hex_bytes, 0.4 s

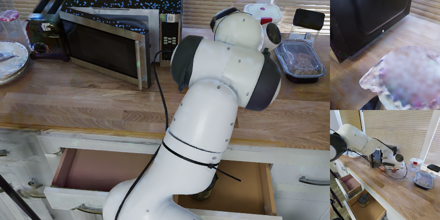R 203 798 1024, -37 75 54, 82 0 57, 76. Camera 833, 0 72 69, 100 0 0

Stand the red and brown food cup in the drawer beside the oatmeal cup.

8DC74160B80080080033B
